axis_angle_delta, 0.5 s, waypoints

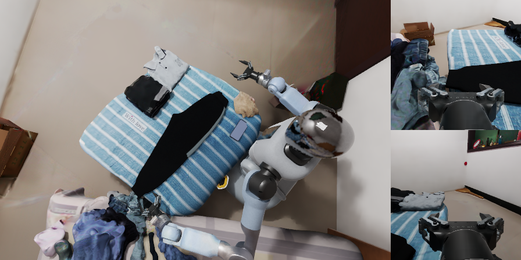R 506 -318 161, 96 12 -25, 13 -99 0, 103. L 357 666 82, 79 1 -61, 2 -100 1, 103. Camera 238 373 1414, 13 -16 -98, -74 -67 1

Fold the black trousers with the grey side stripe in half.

right position: 0.0 0.0 0.0
left position: 1.9 0.3 -1.2; rotation: 0.43 0.37 0.82 0.7
